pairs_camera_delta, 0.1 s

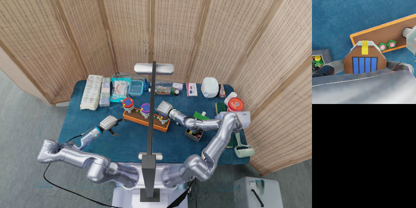R 57 71 1272, 2 52 85, -80 -51 33, 73, tips -16 84 134, -22 148 134, -28 82 85, -45 82 78, -63 85 72. L -234 161 1251, 67 47 57, 46 -87 18, 89, tips 0 72 140, 10 153 148, 16 84 79, 34 89 74, 51 88 66. Camera 1331, 3 -52 -85

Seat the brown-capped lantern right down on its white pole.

R: position x=+2 y=-1 z=+1 rotation rx=-1.0 ry=-0.8 rz=+0.4 grip=-45 index index_x=+0 index_y=+0 index_z=+0 middle middle_x=+0 middle_y=+0 middle_z=+0 little little_x=+0 little_y=+0 little_z=+0 | L: position x=+0 y=+0 z=+0 rotation rx=+0.0 ry=-0.1 rz=+0.0 grip=+5 thumb thumb_x=+0 thumb_y=+1 thumb_z=+0 index index_x=+0 index_y=-1 index_z=+0 little little_x=+0 little_y=+0 little_z=+0
